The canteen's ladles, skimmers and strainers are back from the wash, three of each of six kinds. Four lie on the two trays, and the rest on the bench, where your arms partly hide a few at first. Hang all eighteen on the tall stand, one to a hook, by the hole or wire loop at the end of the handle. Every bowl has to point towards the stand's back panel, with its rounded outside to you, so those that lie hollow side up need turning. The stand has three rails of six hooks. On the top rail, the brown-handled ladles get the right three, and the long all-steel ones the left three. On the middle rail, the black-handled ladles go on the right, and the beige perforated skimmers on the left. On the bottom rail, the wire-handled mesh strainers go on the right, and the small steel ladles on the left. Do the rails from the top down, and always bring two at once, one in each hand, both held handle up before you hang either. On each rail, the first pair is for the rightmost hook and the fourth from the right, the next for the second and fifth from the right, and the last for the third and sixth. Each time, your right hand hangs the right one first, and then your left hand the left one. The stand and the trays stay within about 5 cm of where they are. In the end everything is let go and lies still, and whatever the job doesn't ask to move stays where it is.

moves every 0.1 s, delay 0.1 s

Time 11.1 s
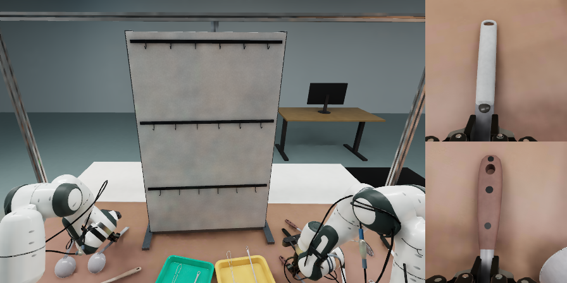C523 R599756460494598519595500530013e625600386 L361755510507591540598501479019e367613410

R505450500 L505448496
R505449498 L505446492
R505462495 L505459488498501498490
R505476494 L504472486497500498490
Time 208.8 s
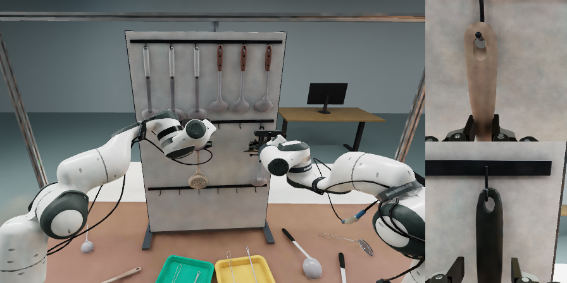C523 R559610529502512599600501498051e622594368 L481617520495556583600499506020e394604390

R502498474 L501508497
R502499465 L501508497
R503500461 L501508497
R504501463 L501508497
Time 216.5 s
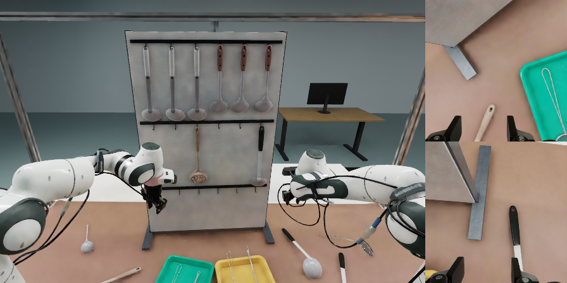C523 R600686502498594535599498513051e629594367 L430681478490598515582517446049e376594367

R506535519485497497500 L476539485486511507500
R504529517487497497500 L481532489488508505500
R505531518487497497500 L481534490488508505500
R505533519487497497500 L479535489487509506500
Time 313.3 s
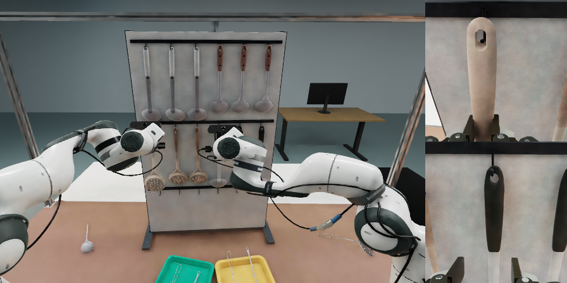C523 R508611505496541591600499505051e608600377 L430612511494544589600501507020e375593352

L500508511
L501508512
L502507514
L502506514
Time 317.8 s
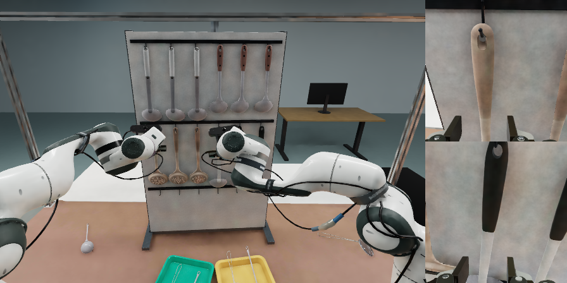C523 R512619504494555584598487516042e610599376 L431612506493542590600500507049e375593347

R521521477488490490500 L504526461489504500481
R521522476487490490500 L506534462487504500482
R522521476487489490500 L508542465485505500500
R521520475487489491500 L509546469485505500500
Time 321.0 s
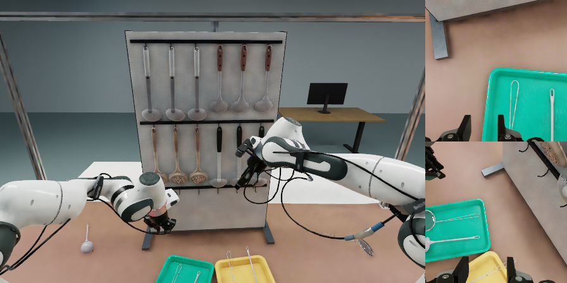C523 R527638470451585520540502592042e626592357 L445694458498596529599506486030e372593353

R504488478500487514500 L518548479484505498500
R506490482501490511500 L516540483487504497500
R507488482501490512500 L516542484487504497500
R506486482502490513500 L516544485487504497500
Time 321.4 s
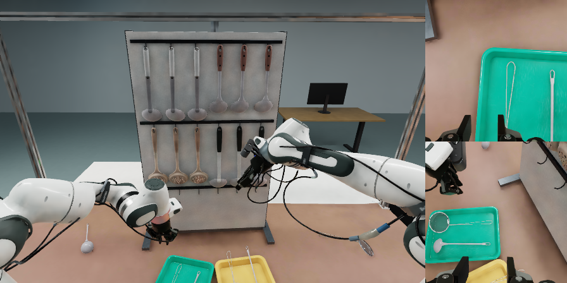C523 R526636466442581514529504596042e628592355 L446705453498598519598506483030e375593359

R505484481502488515500 L517549483487505497500
R507486484502491513500 L516541487489504496500
R507484484503491514500 L517544489490504496500
R506483483503490516500 L517544491491503495500
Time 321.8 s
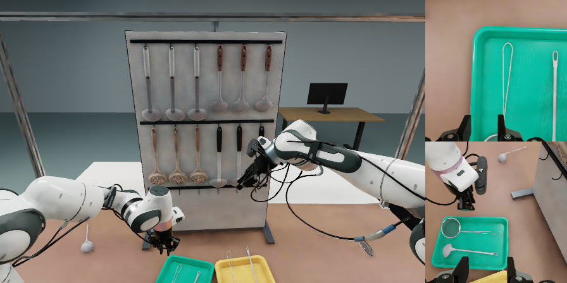C523 R526633463434574509518505598042e630592353 L448716449497599510598505481030e379594365

R506482483503490516500 L516544491492503495500
R507485486502493513500 L515536493494502495500
R507485488502494512500 L514533495495502496500
R505486488502495512500 L513528496496502496500
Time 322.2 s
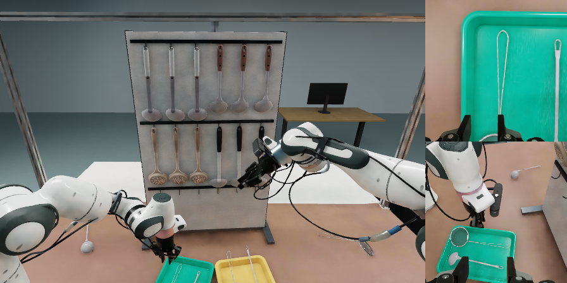C523 R526630460426567504509504600042e632592352 L449726447497600505598504479030e382595371

R505486489502495512500 L512526497497502496500
R506487490502496511500 L511524498497502496500
R506488491502496510500 L510523499497502496500
R506488492502497510500 L509521499498501496500
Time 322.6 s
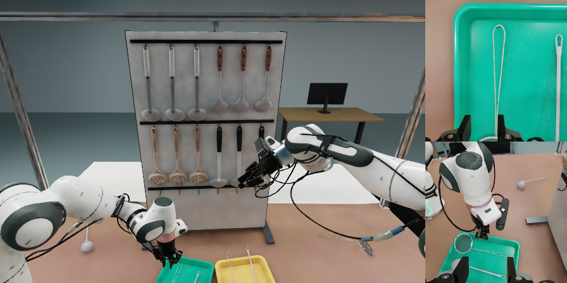C523 R526629459422563501503502600042e633592351 L450731446497600503598503479030e383596374

R506489492502497509500 L509520500498501496500
R506489493501498509500 L508519500498501496500
R506489493501498509500 L507519500498501497500
R505489493501499509500 L507517500499501497500
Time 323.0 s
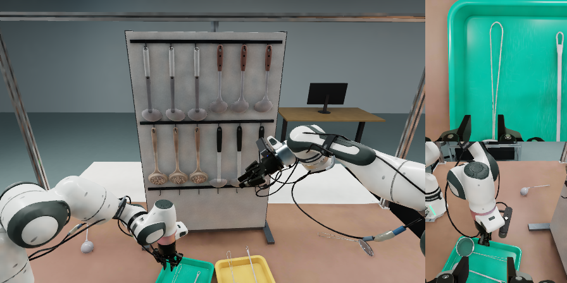C523 R526628458420560499500501600042e634592351 L450734446498600502598503479030e385597377

R506490494501499508500 L507514501499501497500
R506491494501500507500 L507511501499501497500
R506492495501500506500 L506510501499501497500
R505492495500500506500 L506509501499501497500
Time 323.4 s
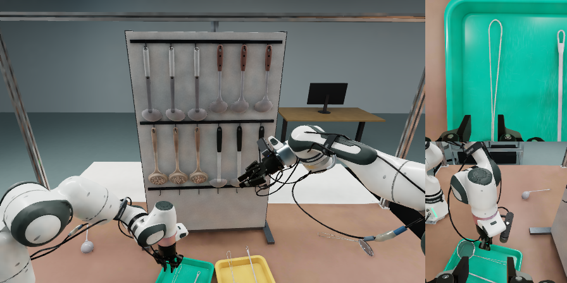C523 R526627457419559499499501600042e634592350 L451735445498600501598502479030e385597378

R505492495500500506500 L506509502499501497500
R506494496500501505500 L505508501499501497500
R505496497500501503500 L505506499
R502498498 L504503498
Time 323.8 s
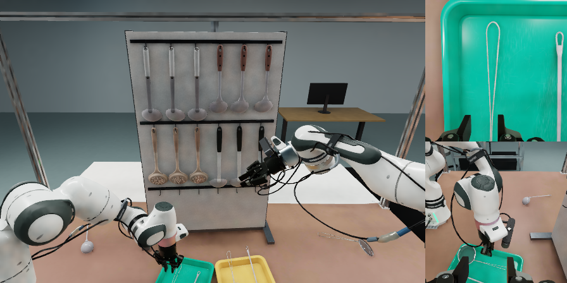C523 R528625456416555499499501600042e636592349 L451737446500600501598500478030e386598379

L502500499
R498500502 L501498499
R497501504 L500497500
R498501504 L500497500
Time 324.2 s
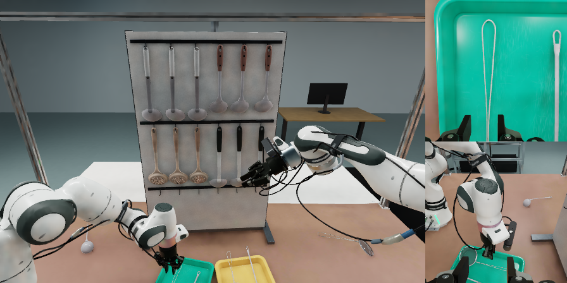C523 R528625455416554499499501600042e637592348 L452738446501600500597499478030e386598380

R498501505 L500498500
R498501504 L500498500
R498501503 L500498500
R498501503 L500498500
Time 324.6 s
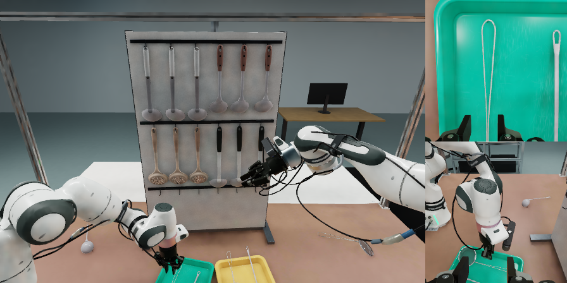C523 R528625456416554499500500600042e637592348 L452738446501600500598499478030e386598380

R498501503 L500498500
R498501502 L499498500
R498501502 L499498500
R498501502 L499498500
R498500502 L499498500
R499499501 L499498500
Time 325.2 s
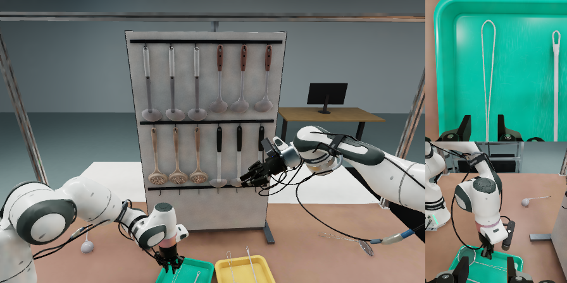C523 R528626456416555499500501600042e637592348 L452738446501600500598499478030e386598380

R499498501 L499498500
R500497501 L499498499
R500498501
hold
L498500499
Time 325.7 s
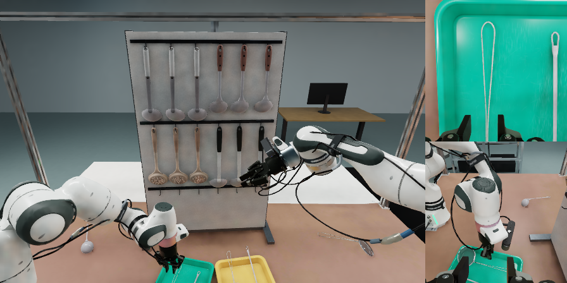C523 R528625456416554500500500600042e636592348 L452737446501600501598499478030e386598379

L498501498
L498501498
L497514492501501501500
L495528487
L496527488
L498533489503501500500
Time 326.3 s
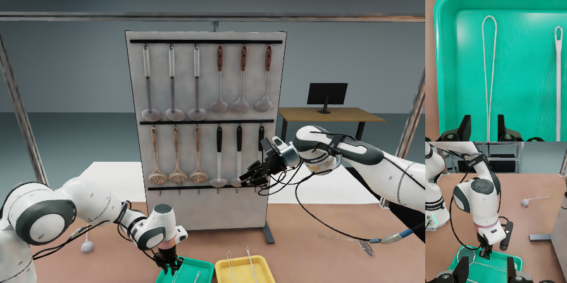C523 R528625456416555500500500600042e636592349 L451740443501600500597499477030e386598380

L500535492504500500500
L502536494504500500500
L503532496
L503529499
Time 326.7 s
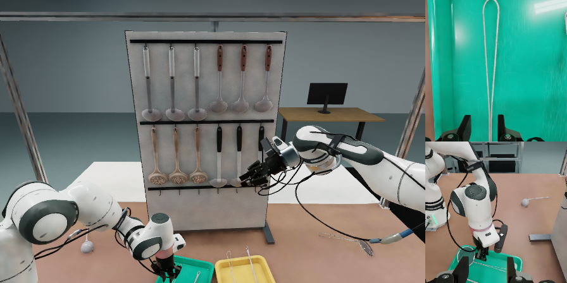C523 R528625456416554500500500600042e636592349 L449747439501600502597500477030e388599381

L504526501
L504524502
L504522502
L504521502
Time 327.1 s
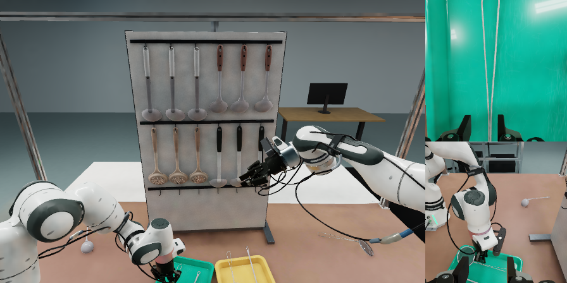C523 R528625456416554500500500600042e636592349 L449751439501600502597500477030e389600384

L504520502
L504520503
L505521503
L505519503
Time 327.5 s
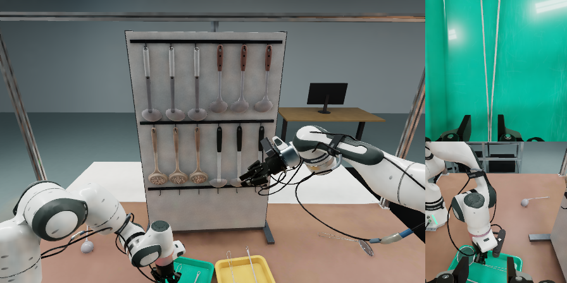C523 R528625456416554500500500600042e636592349 L449754439500600503597500477030e391601386

L505517503
L505514503
L505512503
L505511504
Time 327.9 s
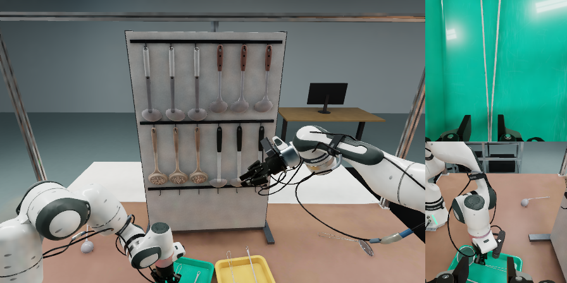C523 R528625456416554500500500600042e636592349 L449755438500600502597500477030e391602387

L506511504
L505510503
L504508502
L503505502
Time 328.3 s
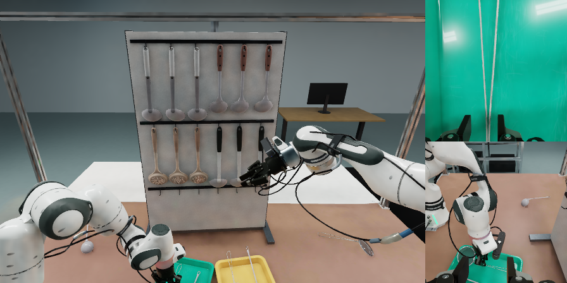C523 R528625456416555499500501600042e636592349 L450758438501600504597500477030e392603388

L502501503
L501498502
L500497501
L499497500
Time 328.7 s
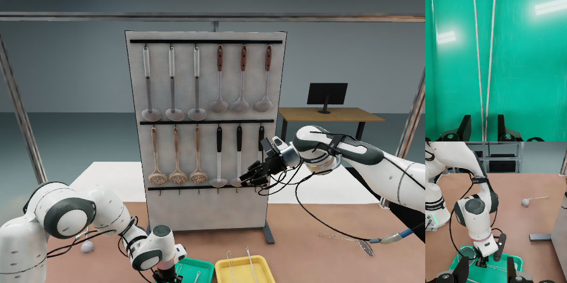C523 R528625456416555499500501600042e636592349 L451759439501600504597500477030e393604390

L498498499
L498498499
L498498499
L498498499
L498498499
L498498499
L498498499
L498498498
L498498499
L498498499
L498498499
L498498499
L498498498
L498500498500500500491
L498502498500500500491
L499503499500500500491
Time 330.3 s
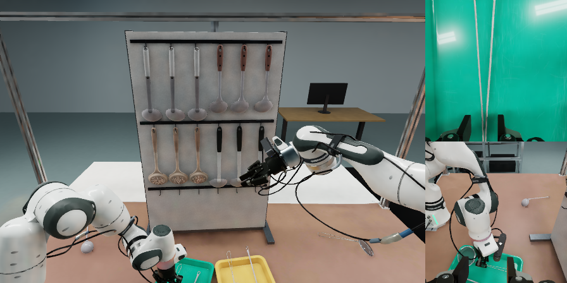C523 R528625456416555499500501600042e636592349 L450758439501600504597500477022e393604389

L499504500
L500505500
L501505501
L501506501
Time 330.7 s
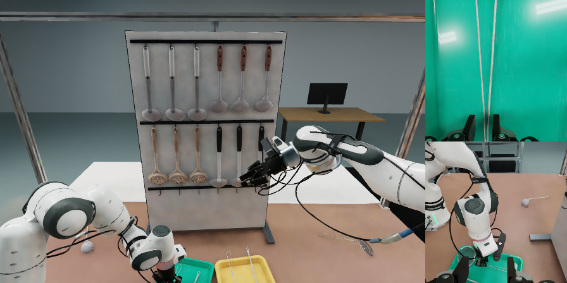C523 R528625456416555499500501600042e636592349 L450759439500600504597500477021e393604389

L502506501
L502507500
L503508500
L503508500
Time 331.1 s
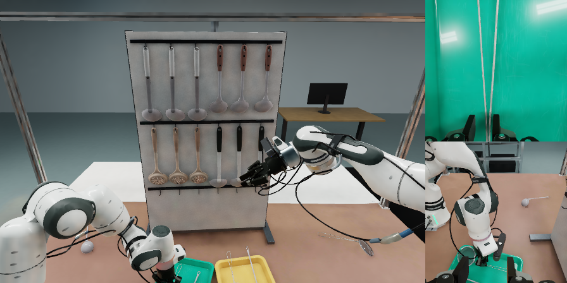C523 R528625456416555499500501600042e636592349 L449759439500600504597501477021e393604389

L504509501
L504508501
L505508501
L505508501
L505508501
L505508501
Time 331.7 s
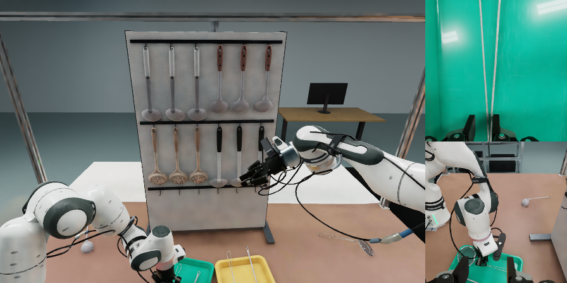C523 R528625456416555499500501600042e636592349 L449759439500600504597501477021e393604390

L505508501
L504507501
L503504502
L502501503
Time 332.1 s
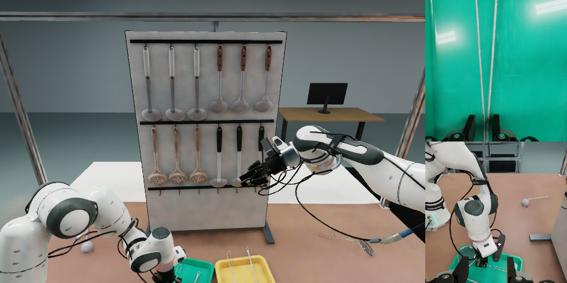C523 R528625456416555499500501600042e636592349 L450761438501600504597500477021e394605391

L502500503
L502500503
L502499503
L502499503
L502499503
L502499503
L502499503
L502499503
L502499503
L502499503
L502497503
L502497503
L502496503500500500479
L502496503500500500479
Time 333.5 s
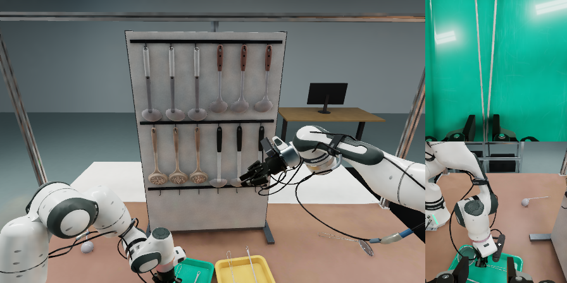C523 R528625456416555499500501600042e636592349 L450761438501600504597500477021e394605391

L502497503500500500479
L501497502500500500495
L501497502
L501497502
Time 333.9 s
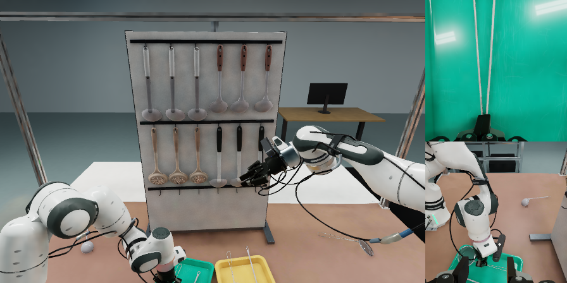C523 R528625456416555499500501600042e636592349 L450761439501600504597500477003e394605391

L500498501
hold
hold
hold
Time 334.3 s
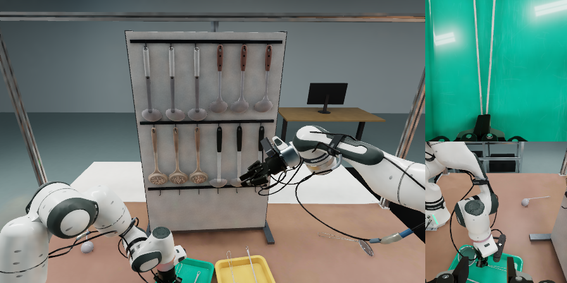C523 R528625456416555499500501600042e636592349 L450761439501600504597500477003e394605391

hold
L499506500
L499503500
L499498500
L499493500
L500482500
L500470500
L499460499
L498453499
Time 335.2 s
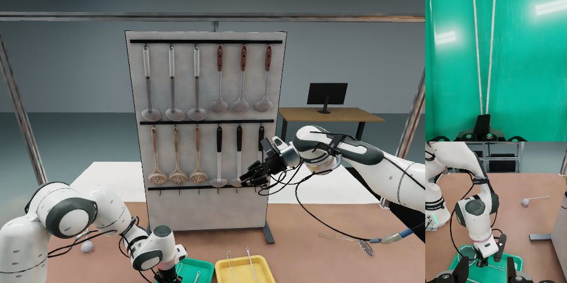C523 R528625456416555499500501600042e636592349 L451757440501600503597500477003e393604389

L496461497
L495474496
L495488494
L494498493
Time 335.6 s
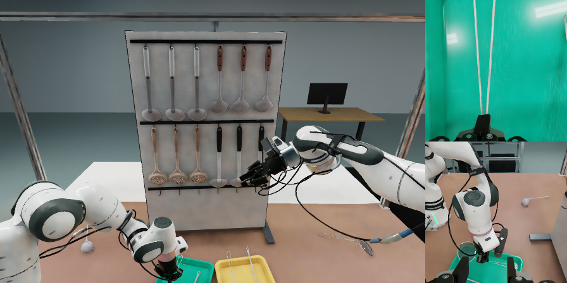C523 R528625456416555499500501600042e636592349 L452749441500600505597501477003e390601384

L500500500500500500497
L500500500
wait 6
L500484500
L500468500
L499455495496503499497
